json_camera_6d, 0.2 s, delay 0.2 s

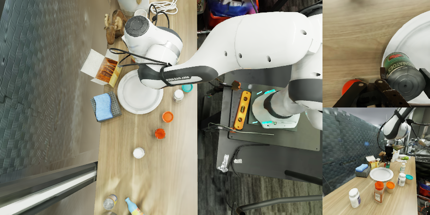R -67 -170 884, 1 16 99, -15 98 -16, 43. Camera 932, -1 -17 -99
{"arm": {"position": [-0.067, -0.170, 0.884], "rotation": [0.989, 0.146, -0.031, -0.149, 0.976, -0.161], "gripper": 0.043}}

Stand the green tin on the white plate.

{"arm": {"position": [-0.089, -0.113, 0.875], "rotation": [0.999, 0.050, -0.010, -0.051, 0.983, -0.175], "gripper": 0.003}}
